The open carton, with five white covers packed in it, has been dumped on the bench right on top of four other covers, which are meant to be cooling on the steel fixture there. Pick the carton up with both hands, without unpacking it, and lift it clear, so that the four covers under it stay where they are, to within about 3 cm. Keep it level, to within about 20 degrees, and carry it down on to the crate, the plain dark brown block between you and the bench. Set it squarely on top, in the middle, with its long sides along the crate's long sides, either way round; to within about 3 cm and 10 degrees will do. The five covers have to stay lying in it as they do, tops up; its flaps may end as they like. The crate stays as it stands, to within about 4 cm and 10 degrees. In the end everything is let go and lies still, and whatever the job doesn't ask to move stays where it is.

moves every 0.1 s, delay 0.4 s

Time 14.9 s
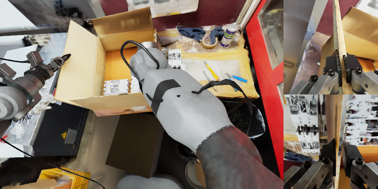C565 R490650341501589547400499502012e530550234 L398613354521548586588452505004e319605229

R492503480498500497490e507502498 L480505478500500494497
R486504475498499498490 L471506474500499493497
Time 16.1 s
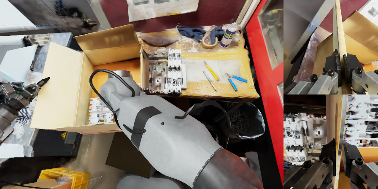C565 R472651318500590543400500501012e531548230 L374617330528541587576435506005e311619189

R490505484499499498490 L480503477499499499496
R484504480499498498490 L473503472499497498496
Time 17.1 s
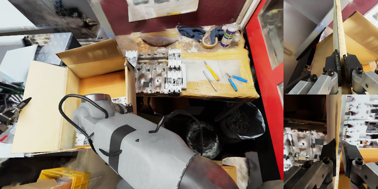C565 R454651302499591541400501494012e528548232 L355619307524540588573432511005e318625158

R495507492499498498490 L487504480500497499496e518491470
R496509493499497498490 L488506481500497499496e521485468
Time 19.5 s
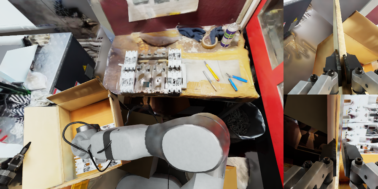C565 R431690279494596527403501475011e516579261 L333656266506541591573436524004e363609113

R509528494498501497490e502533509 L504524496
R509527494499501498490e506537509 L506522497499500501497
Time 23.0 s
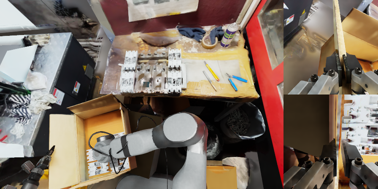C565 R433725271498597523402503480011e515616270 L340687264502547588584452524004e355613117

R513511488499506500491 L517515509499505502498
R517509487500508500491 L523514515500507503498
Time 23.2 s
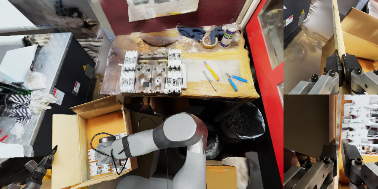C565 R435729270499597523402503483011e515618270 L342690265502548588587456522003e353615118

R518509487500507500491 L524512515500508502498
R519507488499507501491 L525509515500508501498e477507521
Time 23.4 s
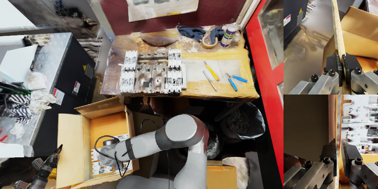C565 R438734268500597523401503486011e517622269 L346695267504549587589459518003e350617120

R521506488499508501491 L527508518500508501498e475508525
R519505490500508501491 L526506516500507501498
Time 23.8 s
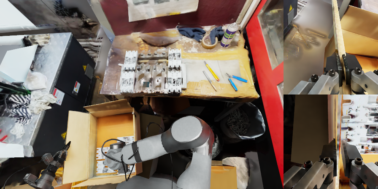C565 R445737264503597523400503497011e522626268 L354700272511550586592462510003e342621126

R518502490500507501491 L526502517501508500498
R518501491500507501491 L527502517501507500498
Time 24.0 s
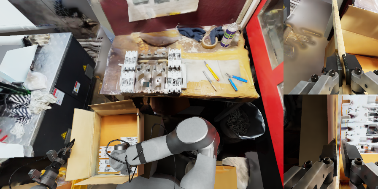C565 R450739262504597523400503503011e526627267 L360702275516550585593463505003e337623130

R519501491500508501491 L529503518500508500498
R515501492500506500491 L525501515500507500498e482504530
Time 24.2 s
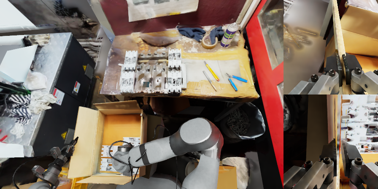C565 R454739260505597523400503509011e529627266 L365703279520550584593463500003e334625135

R513502492500505500491 L521502512500506500498e485501527
R512503492500505501491 L519504510500505499498
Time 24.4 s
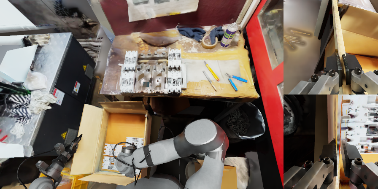C565 R458740259506597523401503514011e532628264 L370703282525550583593463494003e329627140

R511503493500505501491 L518503509500505499498
R504501496 L509501505
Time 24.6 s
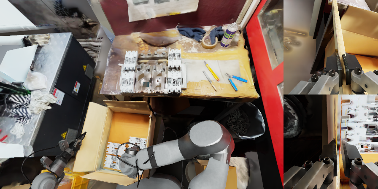C565 R462740258508597522402503519011e535628263 L376704286530550581592463489003e326629145

R502503497 L506503504
R503505497500501501491 L507506503500501500498
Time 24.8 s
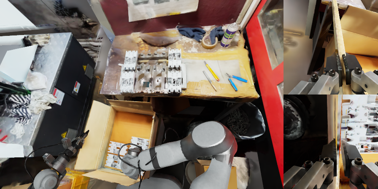C565 R465741256509597522403504523011e537628262 L380704288533550580591462486003e323629150

R503506496 L508505504501502500498
R502505497500502501491 L506504504
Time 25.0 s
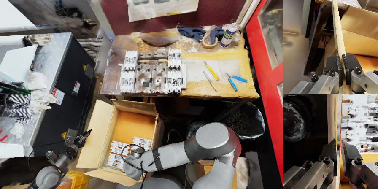C565 R468741255509597521403503526011e540628261 L383705289536550579591461483003e321630154

R500505498 L504504503
R499506498 L502506502
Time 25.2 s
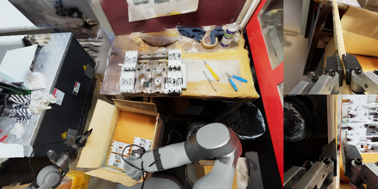C565 R469742255509597522404503526011e540629261 L384706289536550579591461483003e320630156

R498507499 L500506502500501500498
R498506499 L500505502e497498508
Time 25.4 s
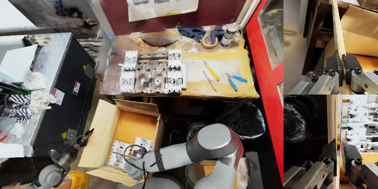C565 R470743255509597521404503527011e541629260 L385707290537550578590461482003e319630158

R498503500 L500502502
R498501500e501505499
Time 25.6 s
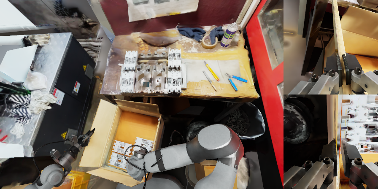C565 R470744254510597521404503528011e541630260 L386708290538550578590461481003e319631159

R498501500e501505499
R498501500
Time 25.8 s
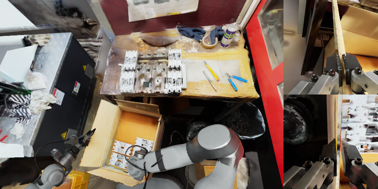C565 R470745254509597521404503528011e541631260 L386710290538550578590461481003e318631160

R497501500
R497500500
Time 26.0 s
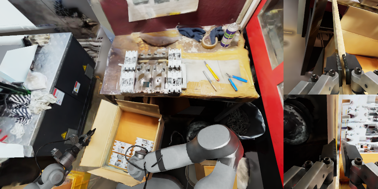C565 R470746254509597521404503528011e541631260 L386710291538550578590461480003e318631161

R498500500
R498501500
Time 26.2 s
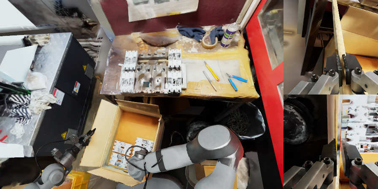C565 R470746254509597521404503528011e542632259 L387710291538550578590461480003e318631161

R498501500500500500523 L500500500500500500530
R498500500500500500523 L500500500500500500530
R498500500500500500519 L500501498500500500524
R499499500500500500506 L500502498500500500507
L500502498
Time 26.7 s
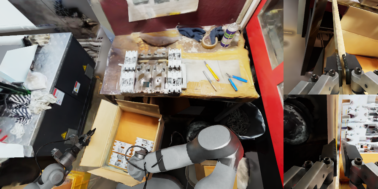C565 R470746254509597521404503528012e542632259 L386709291538549578590461480006e318631161

L501502498
L501502498
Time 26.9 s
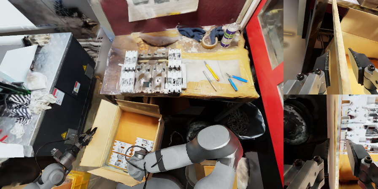C565 R470746254509597521404503528029e541632260 L386709291538549579590461480028e318631161

hold
R500494502 L496493498
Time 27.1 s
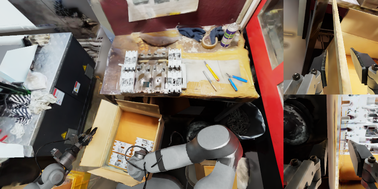C565 R470746254509597521404503528031e541632260 L386709291538549579590461480032e318631161

R501487503 L492485496
R501478505 L487473495
R502473506 L485466494
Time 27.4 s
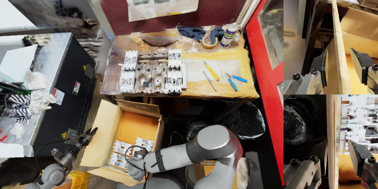C565 R470746254509597521404503528031e541632260 L386709291538549579590461480032e318631161

R501471507 L483463494
R501471507 L483463494
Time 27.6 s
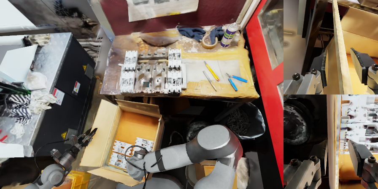C565 R470745254510597521404503529031e542631260 L385708290538549578590461480032e319630159

R500482505 L490477497e507488486
R499494503 L496490501e500492498
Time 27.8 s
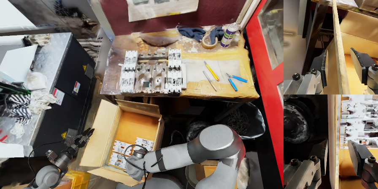C565 R470740255510597521404504529031e543629260 L383703288538549578590461481032e321628153

L501498501
L500498501
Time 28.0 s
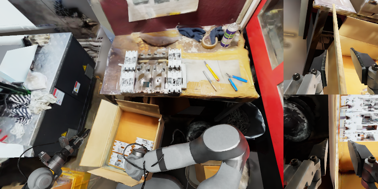C565 R471735256510597521404504529031e544625259 L380697287539549578590461481032e324626147

L500498501
L500498501
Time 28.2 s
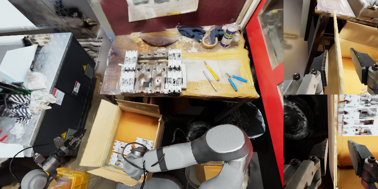C565 R470732257509597521404503529031e545623259 L378693286538549578590461481032e326624145

L501498501
hold
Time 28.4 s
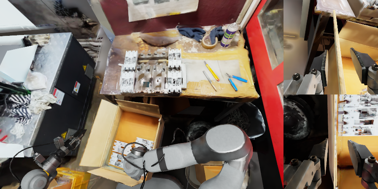C565 R470732257509597521404503529031e545623259 L378693286538549578590461481032e325623145

hold
hold
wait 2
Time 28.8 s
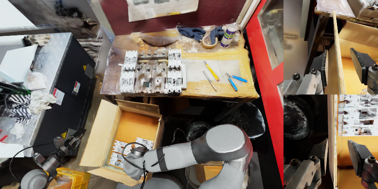C565 R470732257509597521404503528031e545623259 L378693286538549578590461480032e325623145

hold
hold
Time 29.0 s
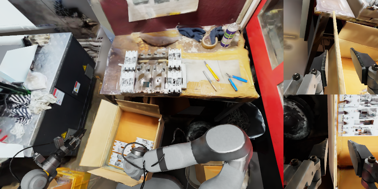C565 R470732257509597521404503528031e545623259 L378692286538549578590461480032e325623145

hold
hold
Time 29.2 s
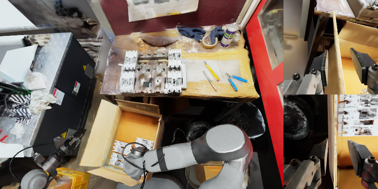C565 R470732257509597521404503528031e545623259 L378692286538549579590461480032e325623145

hold
hold
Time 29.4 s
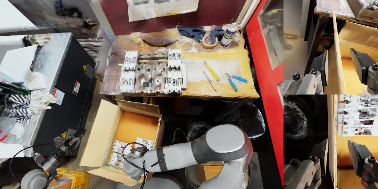C565 R470732257509597521404503528031e545623259 L378692286538549579590461480032e325623145

hold
hold
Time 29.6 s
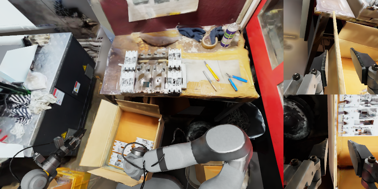C565 R470732257509597521404503528031e545623259 L378692286538549579590461480032e325623145

hold
hold
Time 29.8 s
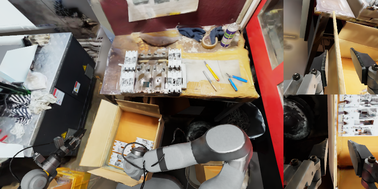C565 R470732257509597521404503528031e545623259 L378692286538549579590461480032e325623145

done
